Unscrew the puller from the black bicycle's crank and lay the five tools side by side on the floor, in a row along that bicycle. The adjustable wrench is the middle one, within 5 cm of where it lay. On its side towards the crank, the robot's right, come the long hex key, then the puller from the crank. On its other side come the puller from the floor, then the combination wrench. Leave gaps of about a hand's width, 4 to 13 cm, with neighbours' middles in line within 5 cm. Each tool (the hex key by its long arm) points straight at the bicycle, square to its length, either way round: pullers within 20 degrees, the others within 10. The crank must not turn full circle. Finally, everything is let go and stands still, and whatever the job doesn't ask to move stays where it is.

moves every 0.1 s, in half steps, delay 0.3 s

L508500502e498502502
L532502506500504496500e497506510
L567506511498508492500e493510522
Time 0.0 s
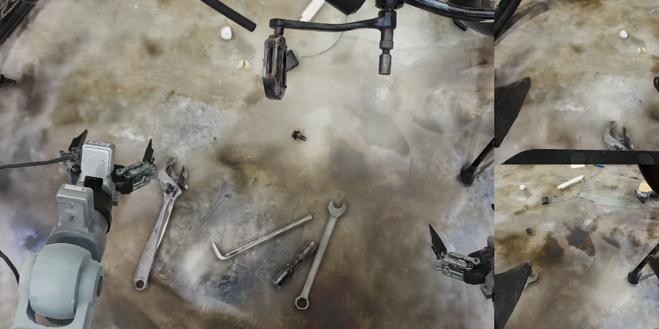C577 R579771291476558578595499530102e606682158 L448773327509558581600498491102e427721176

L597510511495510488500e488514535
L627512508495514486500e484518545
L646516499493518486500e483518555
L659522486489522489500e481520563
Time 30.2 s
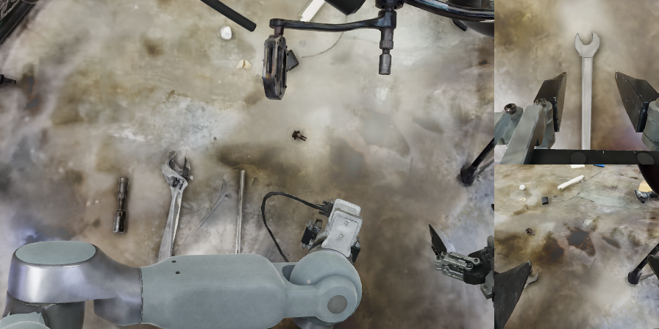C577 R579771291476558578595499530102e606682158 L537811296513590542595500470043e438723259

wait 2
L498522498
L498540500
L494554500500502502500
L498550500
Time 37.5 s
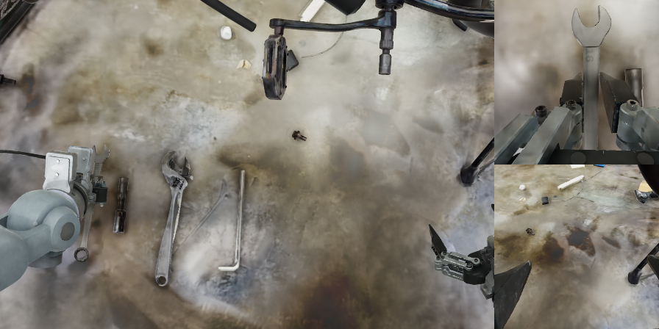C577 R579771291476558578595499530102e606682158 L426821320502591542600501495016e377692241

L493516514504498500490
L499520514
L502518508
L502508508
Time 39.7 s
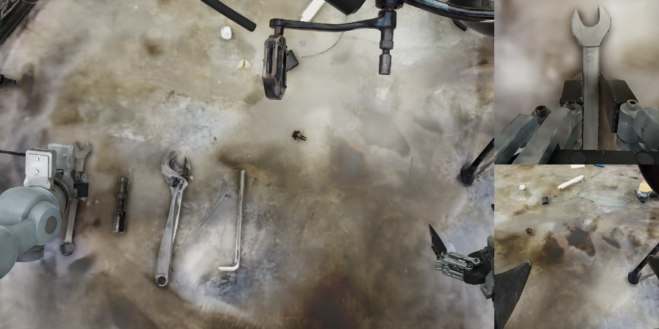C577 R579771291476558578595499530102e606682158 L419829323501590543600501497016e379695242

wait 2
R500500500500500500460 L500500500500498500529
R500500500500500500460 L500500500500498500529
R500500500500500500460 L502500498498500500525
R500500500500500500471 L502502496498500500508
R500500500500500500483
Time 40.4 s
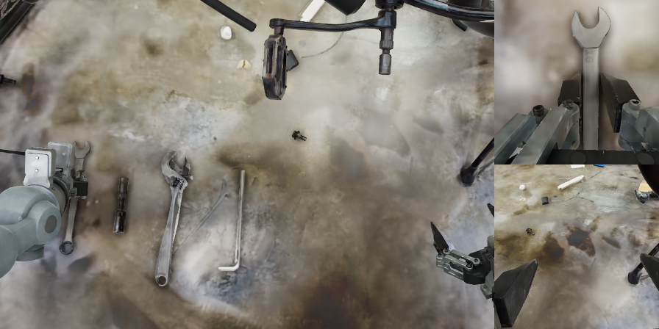C577 R579771291476558578595499530083e606682158 L419828324500590544600501497027e379695242

R500500500500500500492
hold
hold
hold
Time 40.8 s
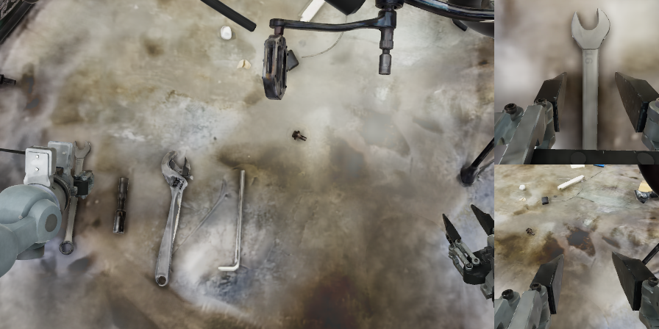C577 R579771291476558578595499530045e606682158 L419828324500590543600501498043e379694242

hold
R495494520499502512500 L500478498
R490488543497504524500 L500456498
R489482559498504530500 L518438505
R491482563496504530500 L539434510
R496488542497502518500 L541454510
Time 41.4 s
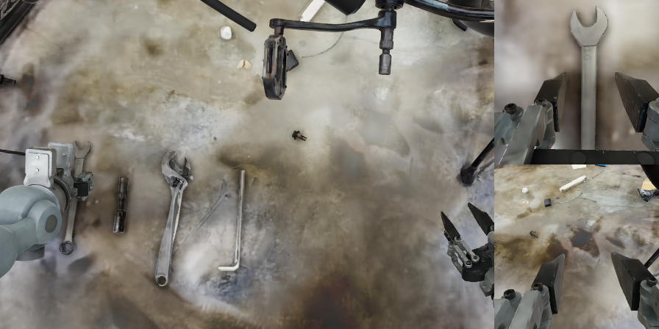C577 R577770295472557577595508529044e607685160 L419825322500591542600501498043e378693242

R496488540499502518500 L546470508
R490490545495504526500 L556476507
R494488544497504522500 L563476509
R492488542497502522500 L563476509
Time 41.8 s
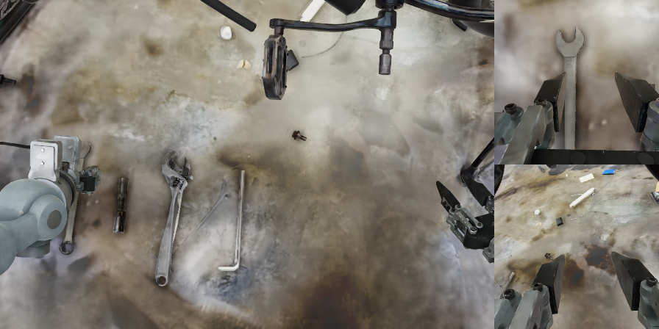C577 R576767304465553577594524526044e608691166 L425817323500590543600501498043e376690241

R490490547495502526500 L561474509
R494490542497502520500 L562476507
R494490542497504520500 L561476509
R488488547495504526500 L563476509
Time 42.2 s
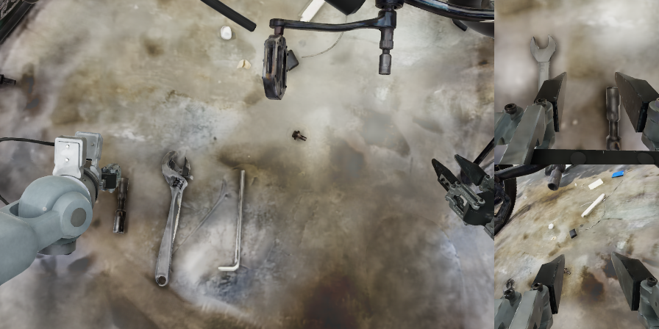C577 R573764313456548576587543523044e608698173 L438812324500591542600501498043e379693244

R490488543497504522500 L563476509
R492490542497504522500 L559476509
R488490547497504528500 L561476509
R492490542497504524500e508516542 L563476509
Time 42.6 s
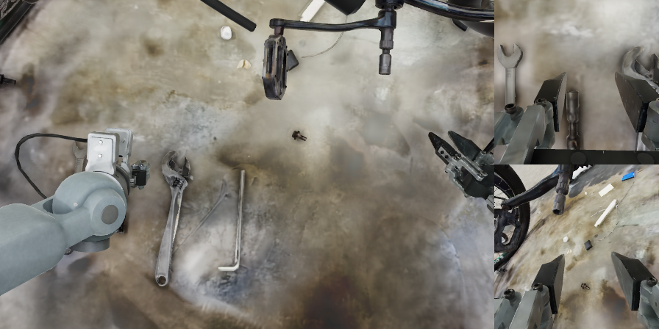C577 R572761322451542576580556520044e608704180 L450808324500590543600501498043e383697247

R488494547495504526500e510514548 L554478507
R485496553495504528500 L548480508
R488498539497502520500 L538484508
R486502531497502518500e506508534 L514492507
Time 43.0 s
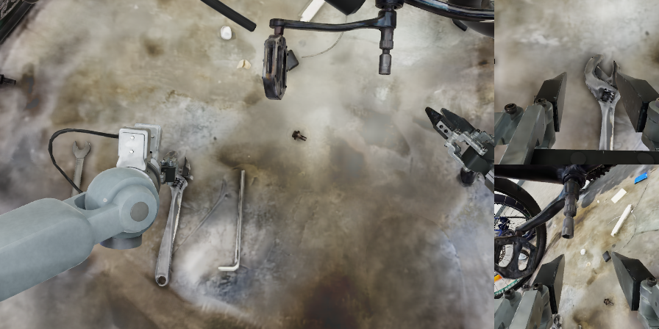C577 R570759330447535577570570517044e607708187 L459805325500590543600501498043e387700249

R484502531497502520500e508506536 L496498504e500504492
R484504531497502518500 L496498504
R489504523497502514500 L498498502
R489504519499502512500e507500522
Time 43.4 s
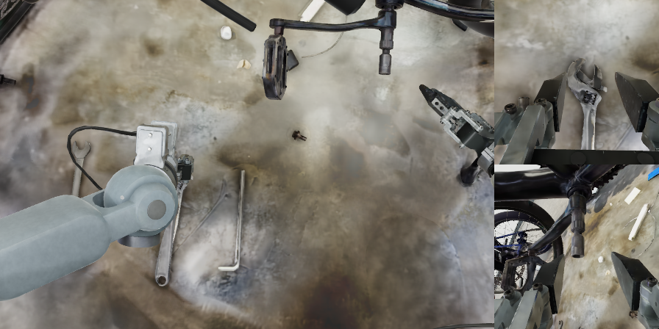C577 R566758338443527577557581514044e607712195 L465803326501590543600501497043e390703251

R489504517499502510500e513494521
R491508512498500508500
R491506510498500508500
R493504512498502508500
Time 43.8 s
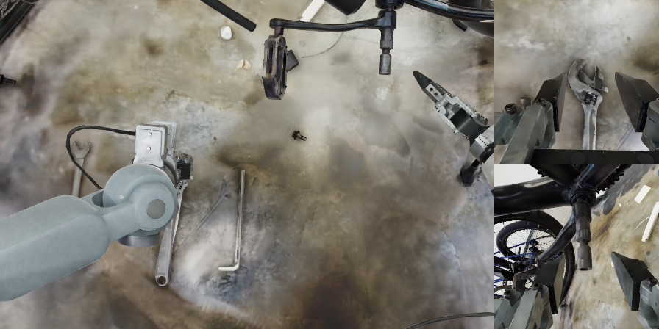C577 R564758343441523578549586512044e607713200 L465803326500590543600501498043e390703251

R489504513498502508500e507498518
R491502510498500506500e515492517
R496506504
hold
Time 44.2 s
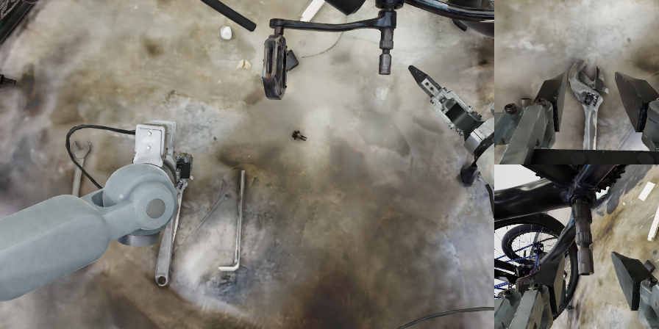C577 R563759345441520578545589511044e607714203 L465803326500590543600501498043e390703250

hold
hold
hold
R489502515500498502500
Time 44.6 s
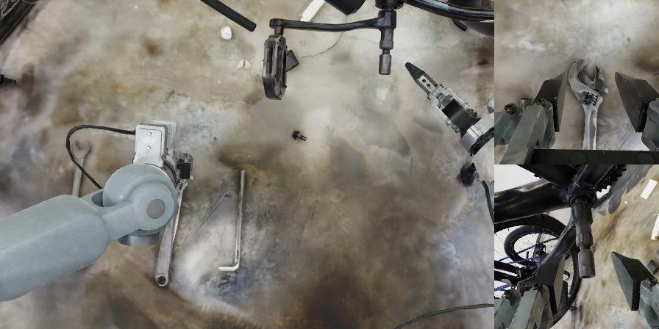C577 R562760346441520578543589510044e608713205 L465803326500590543600501498043e390703250

R475506529502496500500
R468508538
R472510531502496500500
R483508521e506498530
R489506517e509494524
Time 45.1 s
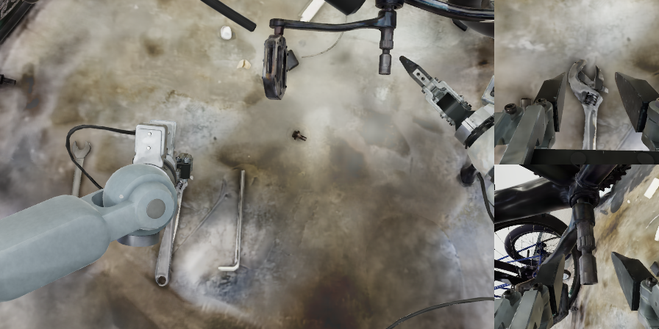C577 R558760350439519577543589512044e608714209 L465803326500590543600501498043e390703250

R487508515
R487506517
R491504510
R492504508
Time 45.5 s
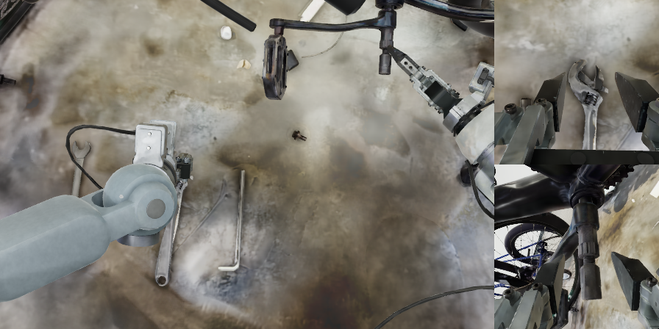C577 R555761354438519576543589513044e607715214 L465803326500590543600501498043e390703250

R491506510e505498514
R489506513e505496516
R491506510
R494504508
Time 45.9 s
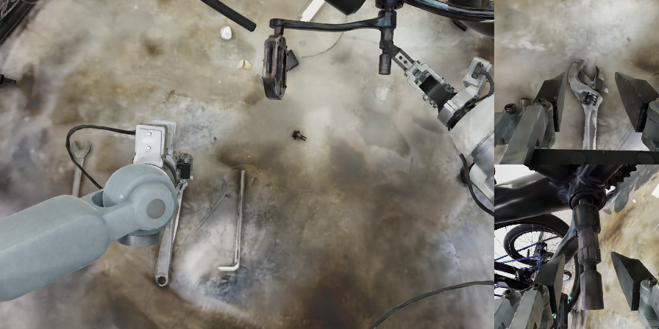C577 R554762356438519576543589513044e606716216 L465803326500590543600501498043e390703250

R496502506
R498502502
hold
hold
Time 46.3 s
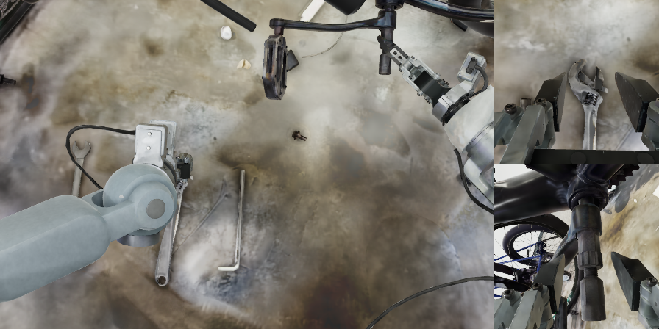C577 R552762358438519576543589513044e607716219 L465803326500590543600501498043e390703250

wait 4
R500502500500500500460
R500502500500500500460
R498500500500500500467
R498498500500500500479
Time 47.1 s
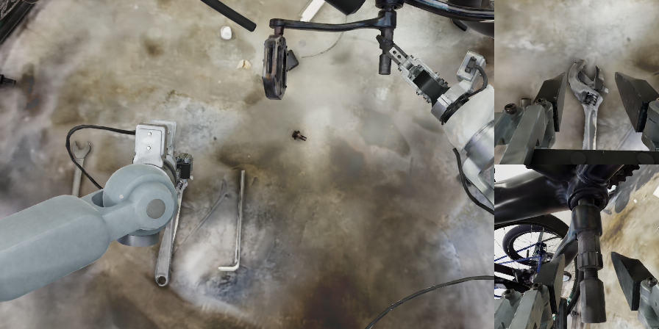C577 R552762358438519576543589513033e606716219 L465803326500590543600501498043e390703250

R498498500500500500479
R498498500500500500479
R498498500500502494490
R498498500497502488490
R498498500497502480490
R498498500499504474490
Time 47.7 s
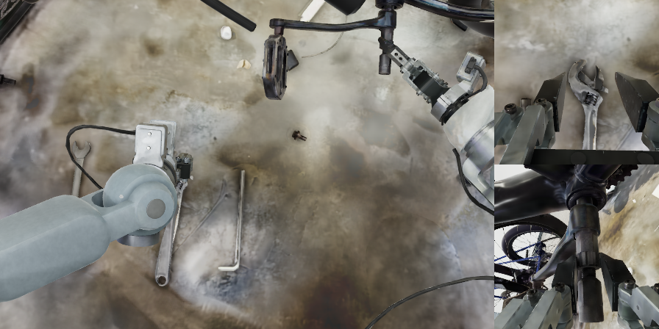C577 R552763358439520577544589512022e607715218 L465803326500590543600501498043e390703250

R498498500499504472490
R498496500499504472490
R498496500499504472490
R498498498499504472490
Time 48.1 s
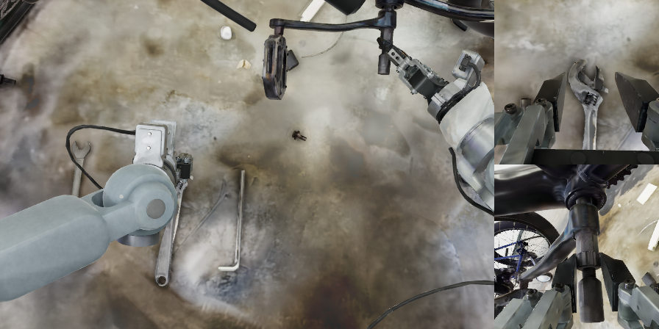C577 R552763358444530578557582509022e608714217 L465803326500590543600501498043e390703250

R498498498499504472490
R498496498499504474490
R498496498499504474490
R498498498499502472490
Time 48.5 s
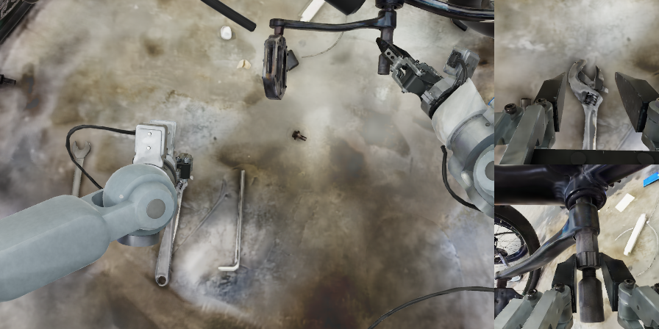C577 R552763358456543579574567505022e610713216 L465803326500590543600501498043e390703250

R498496498497502472490
R498498498497504472490
R498498498499504472490
R498498498499504474490
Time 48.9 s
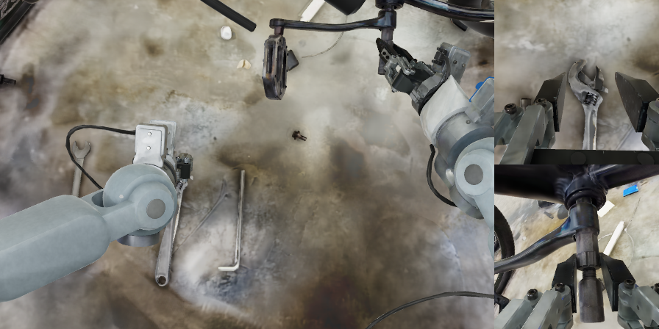C577 R552764358468552579586551502022e610713217 L465803326500590543600501498043e390703250

R498498498497504474490
R498498498497504472490
R498498498499502472490
R498498498499502474490
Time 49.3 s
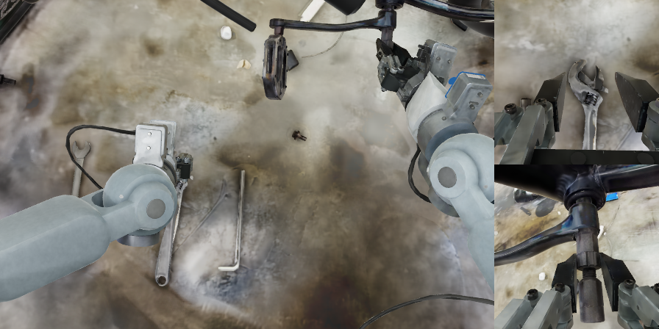C577 R552764358482558579594533498022e608714220 L465803326500590543600501498043e390703250

R498498498497504474490
R498498498497504472490
R498498498499504472490
R496498498499504472490e494500536
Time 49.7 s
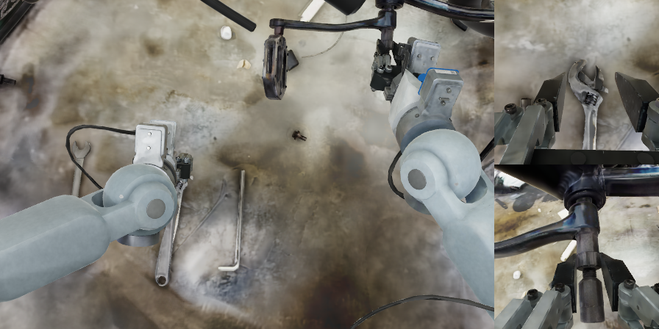C577 R552764358496562579599514494022e605716224 L465803326500590543600501498043e390703250

R498500498497504472490e496496542
R498500498497502472490
R498500498496504468490
R498500500496506466490
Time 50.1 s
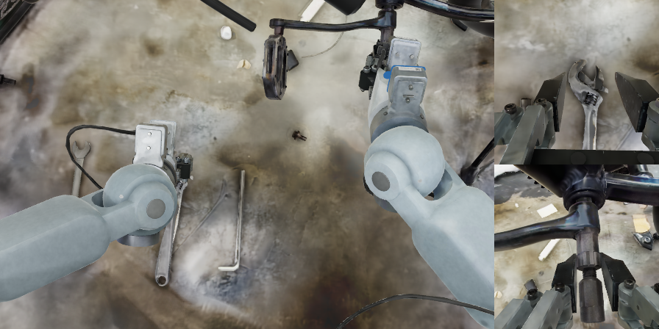C577 R552765358510562578599496491022e602718229 L465803326500590543600501498043e390703250

R496500500498506464490e473504551
R498500500498506462490e475498555
R500498500496504462490
R502498500496504462490
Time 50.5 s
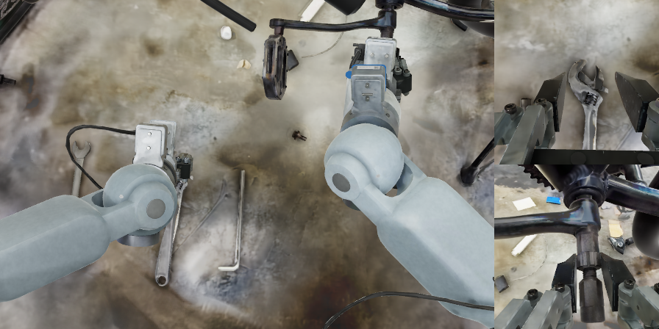C577 R553765357530559575594469487022e596720238 L465803326500590543600501498043e390703250

R500498502499504478490
R500500502500502494490
R500498504
hold
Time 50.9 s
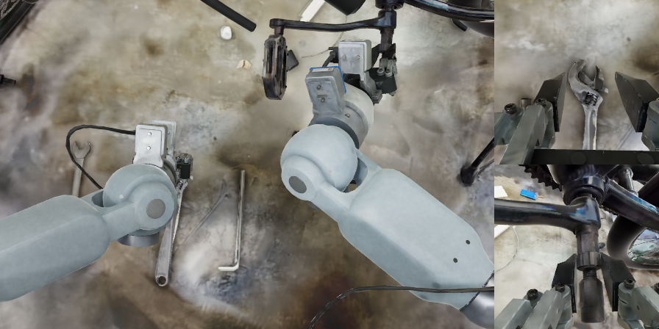C577 R553765357545552572584448485022e590721244 L465803326500590543600501498043e390703250

hold
hold
hold
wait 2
R497502486
